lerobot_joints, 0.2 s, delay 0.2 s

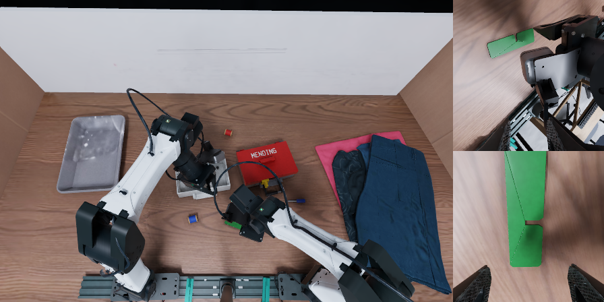R joints 45 86 47 -45 -1 -26, 180 -72 54, 6 8 -100, 94 -33 3, 53. L joints -22 105 94 -90 35 13, 249 54 207, -34 -48 -81, -40 -71 58, 25. Camera 41 18 876, 45 -1 -89, 0 -100 1
{"right_j1.pos": 44.8, "right_j2.pos": 86.4, "right_j3.pos": 46.9, "right_j4.pos": -45.0, "right_j5.pos": -0.8, "right_j6.pos": -26.5, "right_grip.pos": 58, "left_j1.pos": -22.0, "left_j2.pos": 105.3, "left_j3.pos": 94.1, "left_j4.pos": -89.6, "left_j5.pos": 34.8, "left_j6.pos": 13.5, "left_grip.pos": 27}

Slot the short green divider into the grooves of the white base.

{"right_j1.pos": 45.2, "right_j2.pos": 88.9, "right_j3.pos": 48.7, "right_j4.pos": -45.0, "right_j5.pos": 0.0, "right_j6.pos": -24.1, "right_grip.pos": 59, "left_j1.pos": -22.0, "left_j2.pos": 105.3, "left_j3.pos": 94.1, "left_j4.pos": -89.6, "left_j5.pos": 34.8, "left_j6.pos": 13.5, "left_grip.pos": 26}
